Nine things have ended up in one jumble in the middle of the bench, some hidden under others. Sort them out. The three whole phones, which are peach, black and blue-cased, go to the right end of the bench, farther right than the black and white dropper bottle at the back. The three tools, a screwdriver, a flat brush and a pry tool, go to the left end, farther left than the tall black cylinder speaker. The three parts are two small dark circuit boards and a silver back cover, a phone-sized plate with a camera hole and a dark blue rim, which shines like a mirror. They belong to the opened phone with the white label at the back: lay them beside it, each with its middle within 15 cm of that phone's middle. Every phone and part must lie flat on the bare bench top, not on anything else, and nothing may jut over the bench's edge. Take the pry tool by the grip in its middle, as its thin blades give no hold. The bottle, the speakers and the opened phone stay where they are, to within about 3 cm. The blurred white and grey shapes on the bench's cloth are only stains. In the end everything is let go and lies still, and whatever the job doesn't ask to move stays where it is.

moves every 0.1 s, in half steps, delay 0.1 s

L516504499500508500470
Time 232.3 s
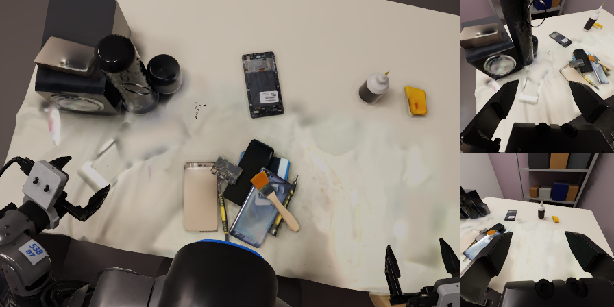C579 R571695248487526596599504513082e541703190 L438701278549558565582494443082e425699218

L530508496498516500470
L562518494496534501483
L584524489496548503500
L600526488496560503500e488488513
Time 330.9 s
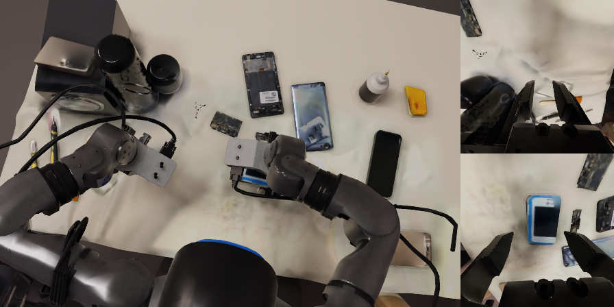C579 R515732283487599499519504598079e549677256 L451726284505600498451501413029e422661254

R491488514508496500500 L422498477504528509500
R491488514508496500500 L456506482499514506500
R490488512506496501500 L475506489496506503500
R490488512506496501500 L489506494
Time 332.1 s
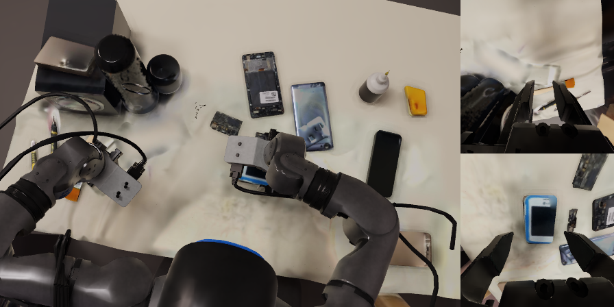C579 R515731284487599500519503598079e548677256 L440725281502600500438501422029e419657245

R495494507 L493504495
R495494507 L493504495
R495494507 L493504495
R495494507 L493504495
R495494507 L493504495
R495494507 L493504495
R495494505 L493502495
R495496503 L493502495
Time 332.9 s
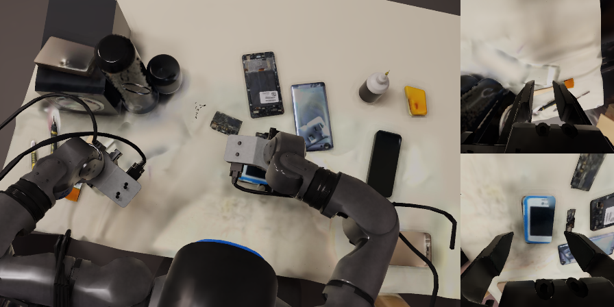C579 R515731285488599501519502598079e548676256 L440726280501600499438500422029e419657245

R495496503 L493502497
R496496503 L493502497
R496498503 L493502497
R496498503 L493502497
R496498503 L496502499
R496498503 L496500499
R496498503
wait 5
R498516500502500502500
R496532501505498503500
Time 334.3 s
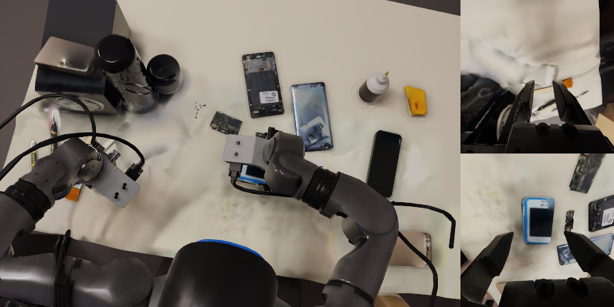C579 R514731285487599501518501598079e548677256 L439726280501600499438499421029e418657245

R498550500
R500558502
R502550502
R502538502
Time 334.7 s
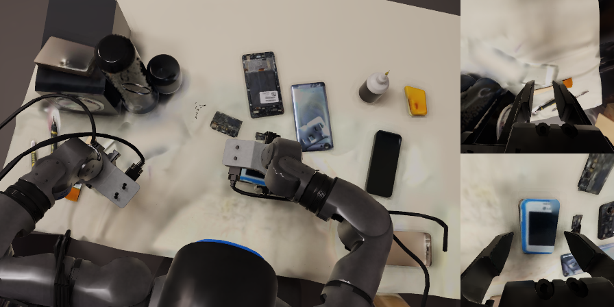C579 R513739285485599503517500598079e547681255 L439726280501600499438499421029e418657245

R504520499
R504512497
R503506495500498500460
R503506495498500500460
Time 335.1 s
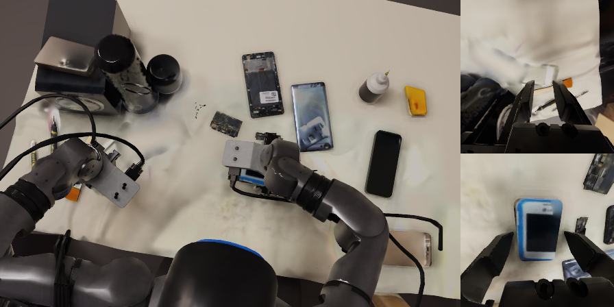C579 R513742286485599504517499599072e546683254 L439726280501600499438499421029e418657245

R503504495498500500460
R503504495498500500460
R503504495500500498460
R503504495500500498460
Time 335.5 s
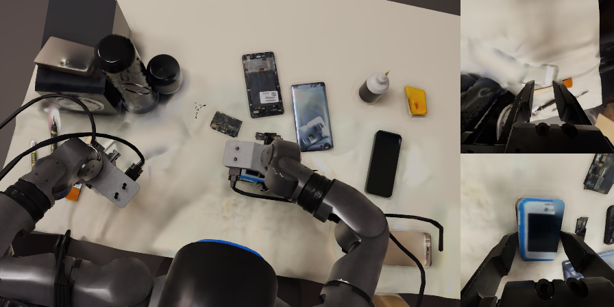C579 R513742286485599503517499599063e546683254 L439726280501600499438499421029e418657245

R503490495
R503476495
R501458496
R499448494
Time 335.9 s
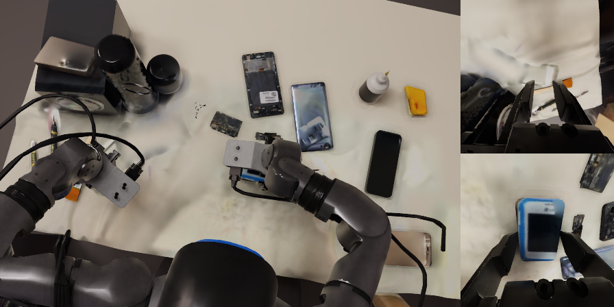C579 R514739286487599505517497599063e547682255 L439726280501600499438499421029e418657245

R496464491495500503490
R493486487493500504490
R495500485491502504490
R495500487493502504490
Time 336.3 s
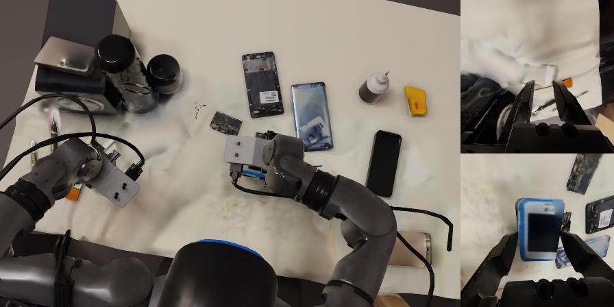C579 R514733287487599506516496599063e548679256 L439726280501600499438499421029e418657245

R495500487495500503490
R496500489495500503490
R496502489495500503490
R496502489493502504490
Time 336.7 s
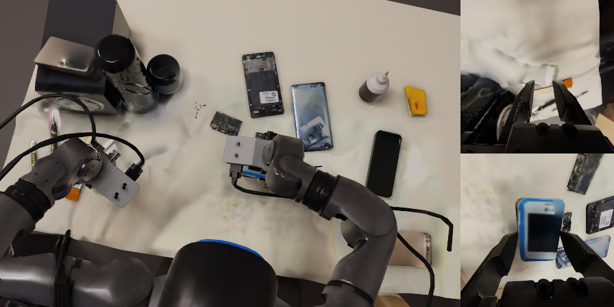C579 R514733287487599506516496599063e548679256 L439726280501600499438499421029e418657245

R496502489495502503490
R496502489495502503490
R496502489495500503490
R496502489493500504490
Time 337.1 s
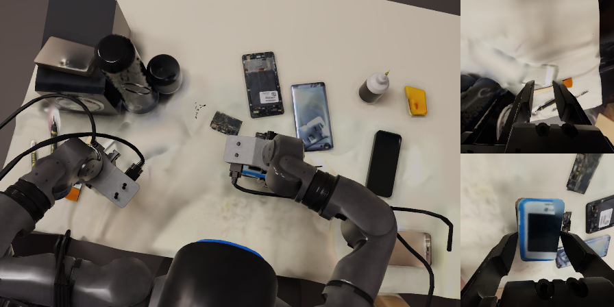C579 R514733287487599506517496599063e548679256 L439726280501600499438499421029e418657245

R496502489493500504490
R496504489493500504490
R495502487495500503490
R496502489495500503490
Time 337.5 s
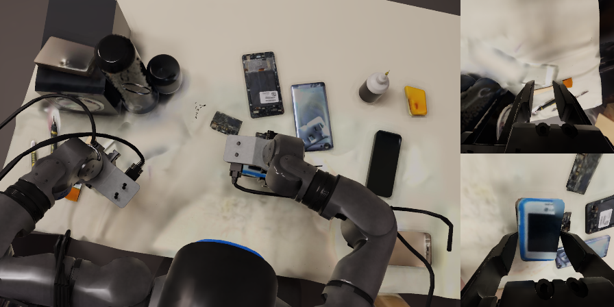C579 R514733287487599506516496599063e548679256 L439726280501600499438499421029e418657245

R495502487495500503490
R498502488493502504490
R498502488493502504490
R498504488493502504490
R498502488495502503490
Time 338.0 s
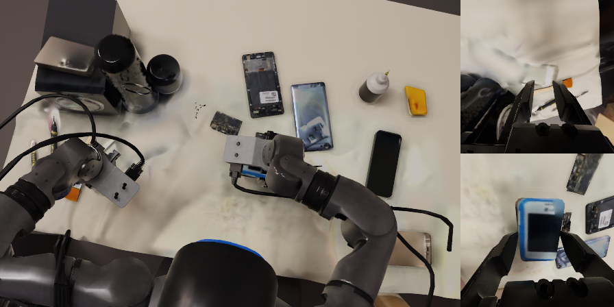C579 R514733287487599506516496599063e548679256 L439726280501600499438499421029e418657245

R498502488495500503490
R495502487493500504490
R495504487493500504490
R496504489493502504490
